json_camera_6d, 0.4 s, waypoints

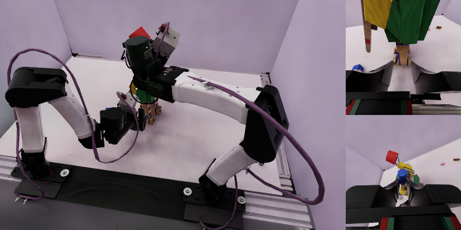R -73 -187 733, 10 -64 76, 85 45 26, 22. L -133 -5 912, 40 -58 70, 91 30 -27, 52. Camera 727, 0 -70 -71
{"right": {"position": [-0.073, -0.187, 0.733], "rotation": [0.509, -0.624, -0.592, 0.855, 0.446, 0.265], "gripper": 0.022}, "left": {"position": [-0.133, -0.005, 0.912], "rotation": [0.054, -0.753, -0.655, 0.913, 0.303, -0.273], "gripper": 0.052}}

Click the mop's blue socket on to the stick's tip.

{"right": {"position": [-0.069, -0.192, 0.727], "rotation": [0.528, -0.603, -0.598, 0.843, 0.459, 0.280], "gripper": 0.012}, "left": {"position": [-0.172, -0.002, 0.870], "rotation": [0.034, -0.852, -0.523, 0.934, 0.213, -0.286], "gripper": 0.052}}
